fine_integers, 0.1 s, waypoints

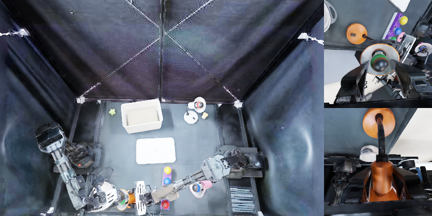R -227 152 145, -7 64 -76, -99 -11 -1, 35. L -235 177 220, 7 -56 -83, 42 -74 53, 54. Camera -219 6 1230, 44 -1 -90, 2 -100 3
-22716,15239,14496,-19263,17139,7014,3467,-23498,17691,21985,24810,5752,-768,5445

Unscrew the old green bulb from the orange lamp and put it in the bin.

-22739,15129,14433,-19335,17198,7036,0,-23421,17656,21939,24798,5899,-856,4937
